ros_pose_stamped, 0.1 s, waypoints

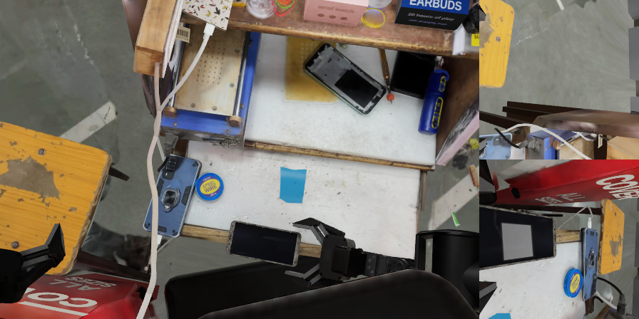R 152 -73 10, 32 80 -51, 94 -34 6, 88. L 260 335 245, 80 -20 -57, -26 -96 -3, 107. Camera 152 31 864, 23 -4 -97, -16 -99 0
right_pose: {position: {x: 0.1517, y: -0.0731, z: 0.0100}, orientation: {x: -0.705, y: -0.510, z: -0.417, w: 0.262}}
right_gripper: {position: 0.0877}
left_pose: {position: {x: 0.2602, y: 0.3349, z: 0.2450}, orientation: {x: 0.878, y: -0.124, z: 0.460, w: 0.048}}
left_gripper: {position: 0.1066}

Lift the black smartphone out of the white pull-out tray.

right_pose: {position: {x: 0.1533, y: -0.0740, z: 0.0068}, orientation: {x: -0.704, y: -0.512, z: -0.417, w: 0.260}}
right_gripper: {position: 0.0822}
